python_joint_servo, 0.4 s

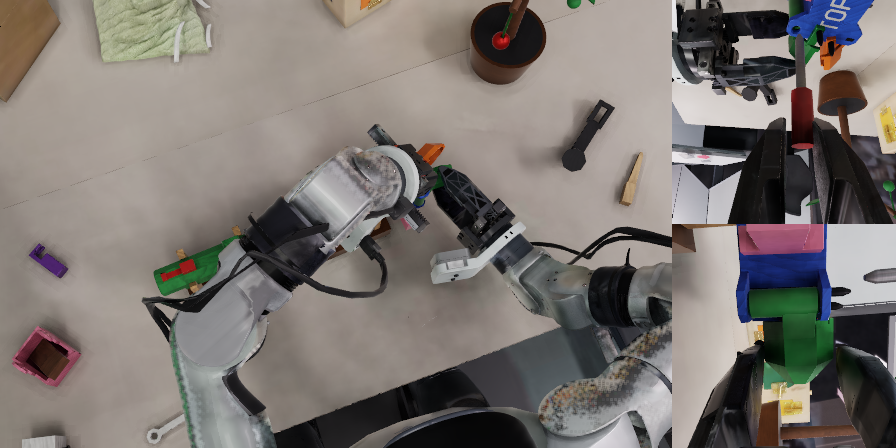R joints -40 -69 91 -13 -6 21 -54, 323 -162 92, 93 37 1, 0 -5 100, 39. L joints -104 18 -67 28 94 -66 13, 309 -116 191, 22 -57 -79, 94 33 2, 12. Camera 66 65 940, 28 -10 -96, -33 -94 0
right.servo_j([-0.699, -1.202, 1.588, -0.221, -0.098, 0.366, -0.951])
right.gripper.move(0.039)
left.servo_j([-1.811, 0.317, -1.165, 0.485, 1.642, -1.157, 0.224])
left.gripper.move(0.012)

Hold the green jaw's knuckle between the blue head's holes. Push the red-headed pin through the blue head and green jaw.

right.servo_j([-0.700, -1.201, 1.587, -0.221, -0.098, 0.368, -0.949])
right.gripper.move(0.035)
left.servo_j([-1.847, 0.225, -1.210, 0.607, 1.679, -1.152, 0.285])
left.gripper.move(0.000)
